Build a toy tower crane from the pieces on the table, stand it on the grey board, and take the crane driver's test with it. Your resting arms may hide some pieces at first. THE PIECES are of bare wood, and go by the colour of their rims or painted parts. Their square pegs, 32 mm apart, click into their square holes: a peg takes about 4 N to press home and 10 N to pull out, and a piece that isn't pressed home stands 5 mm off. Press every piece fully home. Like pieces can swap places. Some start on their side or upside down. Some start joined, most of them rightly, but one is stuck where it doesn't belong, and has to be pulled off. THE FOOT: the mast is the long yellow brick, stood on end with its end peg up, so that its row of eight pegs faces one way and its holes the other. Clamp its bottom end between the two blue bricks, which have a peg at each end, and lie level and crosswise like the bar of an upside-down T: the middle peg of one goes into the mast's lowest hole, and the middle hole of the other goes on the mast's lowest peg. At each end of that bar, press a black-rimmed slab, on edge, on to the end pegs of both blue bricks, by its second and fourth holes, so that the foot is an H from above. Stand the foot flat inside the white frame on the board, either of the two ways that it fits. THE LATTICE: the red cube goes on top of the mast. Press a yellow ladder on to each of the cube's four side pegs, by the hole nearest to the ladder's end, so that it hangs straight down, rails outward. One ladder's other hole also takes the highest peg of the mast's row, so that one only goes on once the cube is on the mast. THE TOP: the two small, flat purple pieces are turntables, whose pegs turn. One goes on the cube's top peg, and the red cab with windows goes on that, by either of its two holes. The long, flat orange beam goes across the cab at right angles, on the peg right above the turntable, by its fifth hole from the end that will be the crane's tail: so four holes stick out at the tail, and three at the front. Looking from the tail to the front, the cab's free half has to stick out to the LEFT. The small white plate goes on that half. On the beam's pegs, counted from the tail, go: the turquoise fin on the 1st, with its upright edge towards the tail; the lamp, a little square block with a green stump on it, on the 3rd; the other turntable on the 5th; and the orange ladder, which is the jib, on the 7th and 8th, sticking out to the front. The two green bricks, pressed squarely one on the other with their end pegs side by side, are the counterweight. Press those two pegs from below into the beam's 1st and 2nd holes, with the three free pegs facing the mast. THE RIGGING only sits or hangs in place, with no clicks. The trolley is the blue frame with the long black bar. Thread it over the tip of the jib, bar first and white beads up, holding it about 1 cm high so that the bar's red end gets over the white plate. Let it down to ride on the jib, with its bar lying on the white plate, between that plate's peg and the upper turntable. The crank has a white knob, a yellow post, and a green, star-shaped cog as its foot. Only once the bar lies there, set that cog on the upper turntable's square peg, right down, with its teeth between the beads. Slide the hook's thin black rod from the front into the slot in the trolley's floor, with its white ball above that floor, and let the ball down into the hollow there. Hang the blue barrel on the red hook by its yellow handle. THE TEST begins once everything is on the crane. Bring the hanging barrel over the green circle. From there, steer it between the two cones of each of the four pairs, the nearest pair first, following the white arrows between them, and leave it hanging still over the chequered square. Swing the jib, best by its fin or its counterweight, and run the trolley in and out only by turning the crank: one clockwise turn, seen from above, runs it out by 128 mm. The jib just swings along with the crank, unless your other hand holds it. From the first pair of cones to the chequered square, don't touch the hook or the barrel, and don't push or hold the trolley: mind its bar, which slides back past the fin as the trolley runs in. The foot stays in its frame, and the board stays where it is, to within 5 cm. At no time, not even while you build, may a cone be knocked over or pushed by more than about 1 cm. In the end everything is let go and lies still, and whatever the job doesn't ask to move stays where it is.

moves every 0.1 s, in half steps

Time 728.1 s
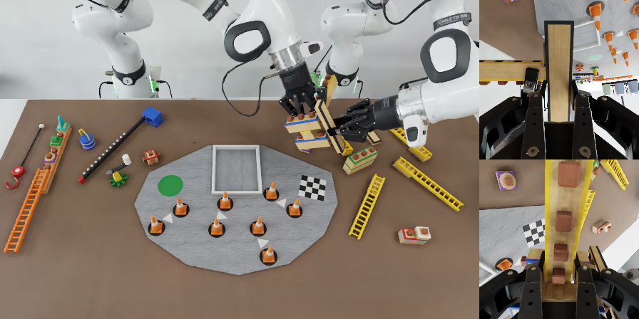C554 R556677409544579456578443474033e425592476 L562664396428565525464496407031e605584493

R552438496492490488490 L459524528507500522490
R552436494492490488490 L459522526503494522490
R552436494492490488490 L459520526499490518490
R552436494492490488490 L459518526495488514490
R552436494492490488490 L459518526492488506490
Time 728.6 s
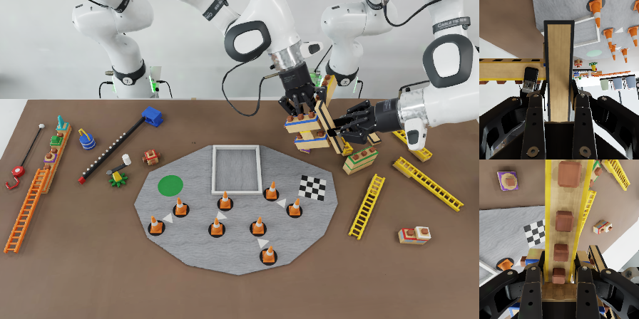C554 R555677409543579456578443474033e425592477 L562665396425561524466495406031e606584493

R552434494492490488490 L459518528490488500490
R552434494492490488490 L459518528494494498490
R552436496492490488490 L459518528498500496490
R552438496492490488490 L457522530504504500490
R550440498494490488490 L457524530508508502490
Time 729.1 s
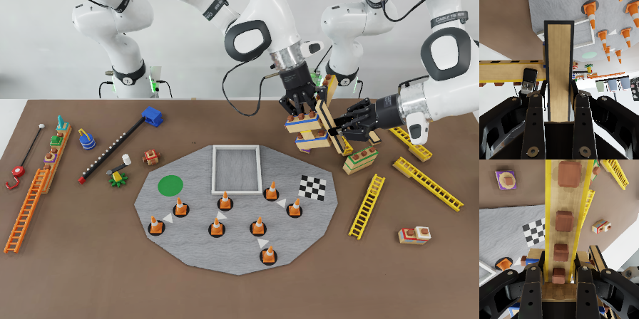C554 R556677408543579456578443474033e425592477 L562664396425563520469492405031e605583496

R550440498494490488490 L457524530508508502490
R550440498494490488490 L457524530508508502490
R550440498494490488490 L457524530508508502490
R550440498494490488490 L457524530508508504490
R550440498494490488490 L457524530508508504490
R550440498494490488490 L457524530508508504490
R550440498494490488490 L457524530508508504490
R550440498494490488490 L457524530508508504490
R550440498494490488490 L457524530508508504490
R550440498494490488490 L457524530508508504490
R550440498494490488490 L457524530508508504490
R552440498494490488490 L457524530508508502490
R552440498494490488490 L457526530510510504490
R552440498494490488490 L455526530512512506490
R552438498494490488490 L455526530512510512490
R552438498494490488490 L457526530511506516490
R552438498494490488490 L457524532505502514490
R554436496492490488490 L457522530502496512490
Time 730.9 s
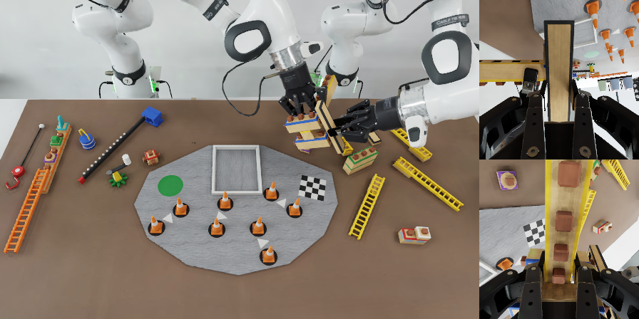C554 R556677409543579456578443474033e425592477 L562664396425562522468494406031e605583495

R554436496492490488490 L457520530498494508490
R554436496492490488490 L457520530494494504490
R554436496492490488490 L457520530494496498490
R554436496492490488490 L455520530496498494490
R554436496492490488490 L455520530500504492490
R552438498494490488490 L455524532504508490490
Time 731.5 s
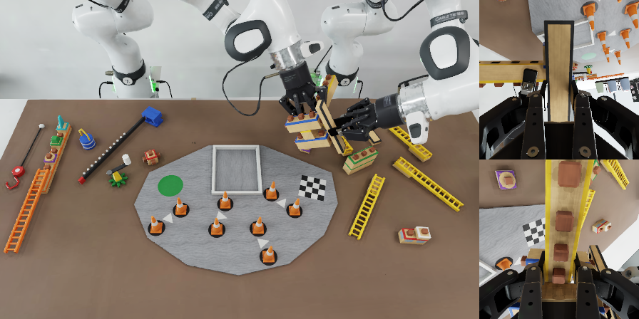C554 R556677408543579456578443474033e425592477 L562664396426564519469492405031e605583496

R552440498494490488490 L455524532508512492490
R552440498494490488490 L455524532512516496490
R552440498494490488490 L455526530514516505490
R552440498494490488490 L455526530518514513490
R552440496494490488490 L455526528515510517490
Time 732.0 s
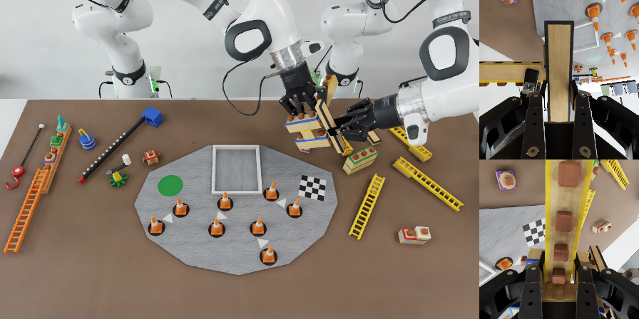C554 R556677408543579456578443474033e425592477 L562664396428566524465495407031e605583494

R552440496494490488490 L455526528513506521490
R552438496492490488490 L455522528507500522490
R554436494493490486490 L457520528503494524490
R554436494493490486490 L457518528499490520490
R554436494493490486490 L457518530495488514490
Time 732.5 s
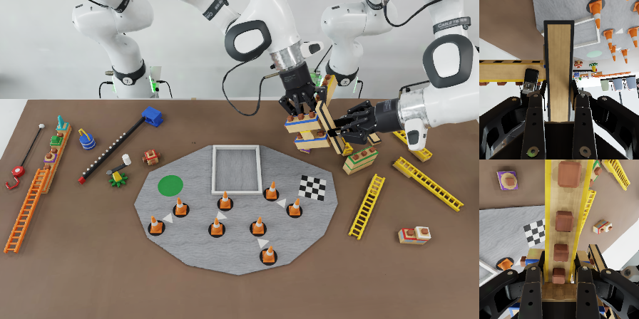C554 R556677409543579456578443474033e425592477 L562665396425561524466495406031e606584493

R554436494493490486490 L455518530492490506490
R554436496493490486490 L455516530490490500490
R554436496493490486490 L455516530494496498490
R554436496493490486490 L455518530498502496490
R552438496494490488490 L455520532504506500490
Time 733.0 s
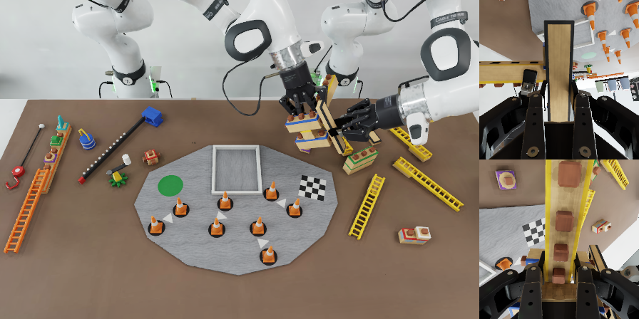C554 R556677408543579456578443474033e425592477 L562664396425563519469492405031e605583496

R552440498494490488490 L455524532508508502490
R552440498494490488490 L453524532508508504490
R552440498494490488490 L453524532508508504490
R552440498494490488490 L453524532508508504490
R552440498494490488490 L453524532508508504490
R552440498494490488490 L453524532508508504490
R552440498494490488490 L453524532508508504490
R552440498494490488490 L453524532508508504490
R552440498494490488490 L453524532508508504490
R552440498494490488490 L453524532508508504490
R552440498494490488490 L453524532508508504490
R544450500494490488490 L465514527508508504490
R536462501494490488490 L475506521508508504490
R526472503494490488490 L485496515508508504490
R518484503494490488490 L496488510508506504490
R508494504494492490490 L502484504508504504490
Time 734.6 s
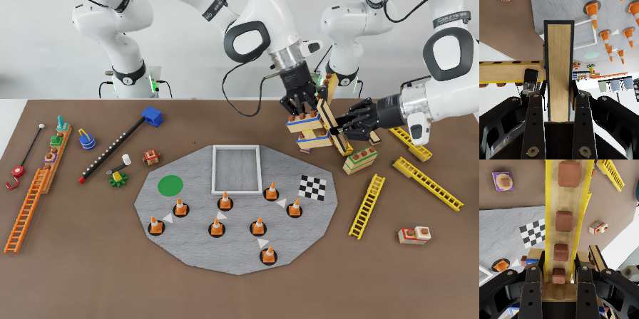C554 R557676408546577456577440476033e425592476 L563663396426563522467493406031e605583495

R498504506494494492490 L508478498506504504490
R496506508496496496490 L504482498506502504490
R494506510 L502484498
R494508510 L502488498
R494508512 L502488498
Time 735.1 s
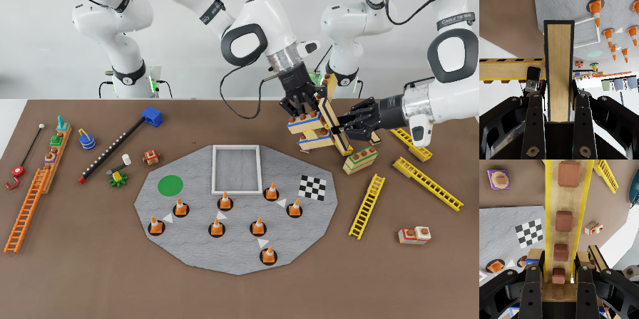C554 R557676408549575456576438479033e425592476 L564662396426563525465495407031e606584493

R494508512 L502488498
R494508512 L502488498
R494510510 L500490498
R494510508 L500492496
R494510506 L500494494
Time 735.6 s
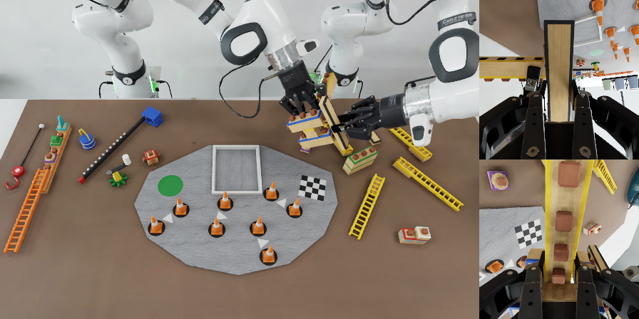C554 R557675409550574456575437480033e424591477 L564662397426562526464496407031e606584493

R494510504 L500494492
R494510502 L500494492
R496508502 L500494492
R496504500 L500494494
R498502498 L498496496
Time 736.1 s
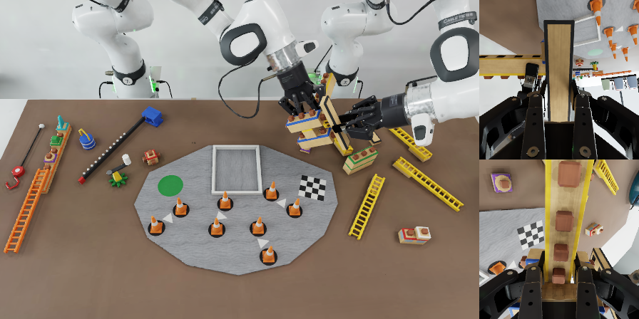C554 R557677410549575456576438479033e424591477 L564661396425562525465496406031e606584493

L498498498
hold
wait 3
R500498498 L508502502
R504496498 L516502503
R506494498 L522502505
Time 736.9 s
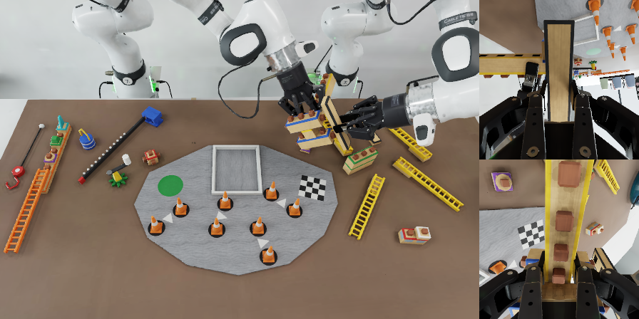C554 R556677409549575456576438479033e424591477 L565661396425561524466495406031e606584493

R508494496 L526502507
R510492498 L522502509
R510494498 L516502513
R510494498 L510502512
R510496500 L505502514
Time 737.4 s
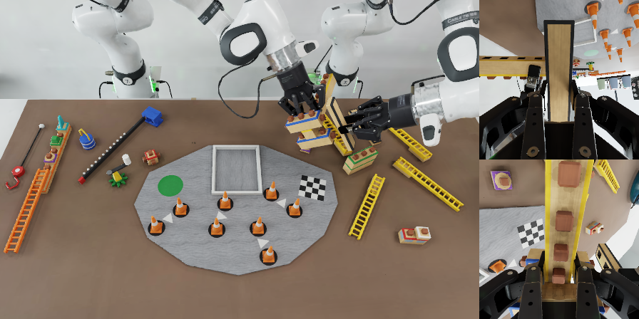C554 R556676409549575455576438479033e424591477 L568661395424561523468496405031e607584493

R510496500 L505502514
R510496500 L505502514
R510498502 L506502512
R508502502 L506502510
R506504502 L506502508
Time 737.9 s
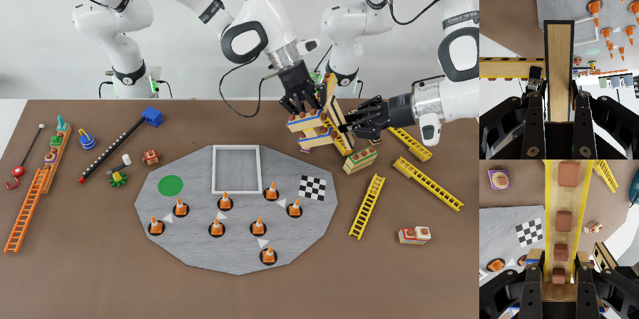C554 R557675409549575455576438479033e424591477 L568660396424561524467495406031e607584493

R506506502 L506504506
R504506500 L504504506
R504506500 L504504506
R504506500 L504504504
R504504500 L502502504
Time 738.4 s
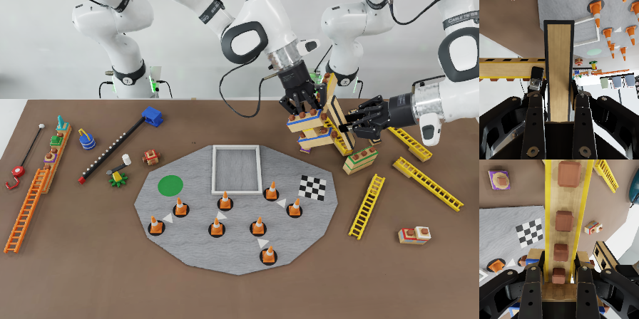C554 R557675409549575455576438479033e424591477 L568661396425561524466495406031e607584493

R504504500
R504502500
hold
hold
hold
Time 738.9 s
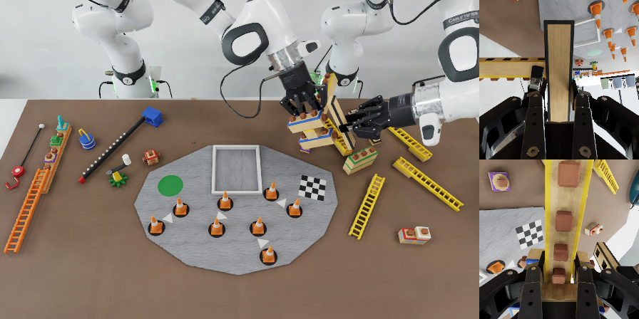C554 R557676409549575456576438479033e425592476 L568661396425561524466495406031e607583494

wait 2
L498498502486492493490
L496496502476484487490
L490502508470474489490
L481508517472470495490
L479508519474470503490
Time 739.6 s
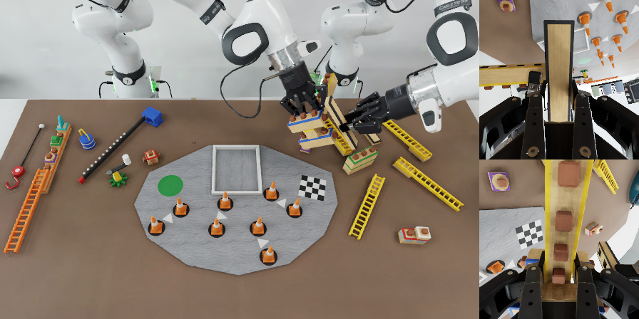C554 R557676409549575456576438479033e425592476 L568661397427568510474486405031e604581504

L482506511476468511490
L484504503482474511490
L486502497488480510490
L484498491492486508490
L481496485494490508490
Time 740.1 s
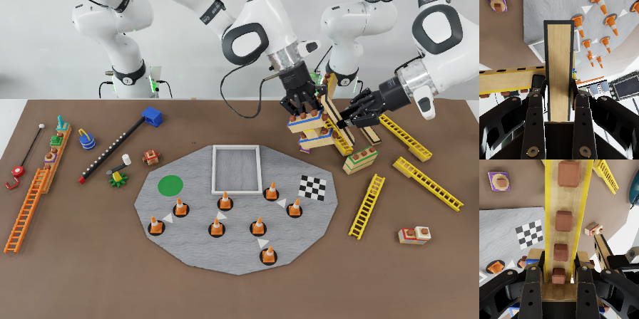C554 R557676409549575456576438479033e425592476 L568664401426567498483478404031e602580515

L481496483496492508490
L481498481496494508490
L485498479496494506490
L487498477496492506490
L489500478496492506490
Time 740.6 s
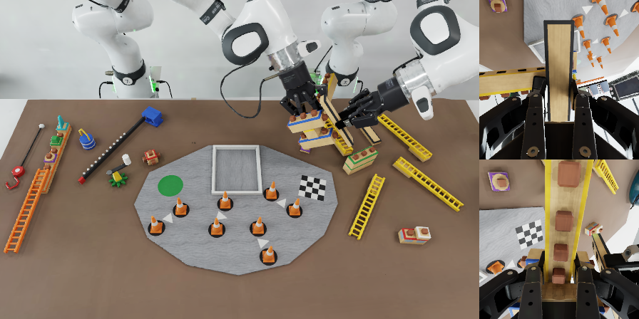C554 R557676409549575456576438479033e425592476 L567664401426567497483478404031e602580516

L489500478496492508490
L487494479496494508490
L483488479496494508490
L481484479496494508490
L479482481496494508490
L477480481496494508490
L477478483496494508490
